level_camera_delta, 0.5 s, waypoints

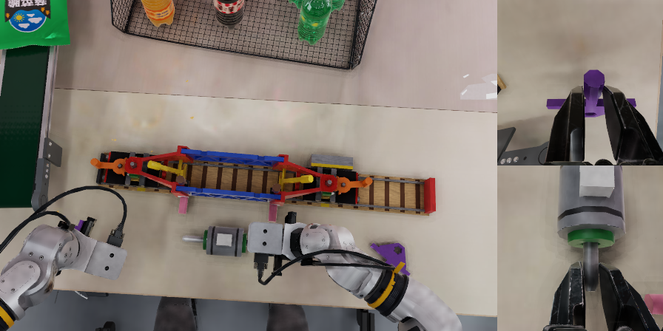R 19 817 72, -60 80 5, 7 -1 100, 12. L -286 780 61, -6 100 7, -32 5 -95, 13. Camera 850, 0 97 26, 100 0 0

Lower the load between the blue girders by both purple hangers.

R500500500500500500488 L571476516483488422487
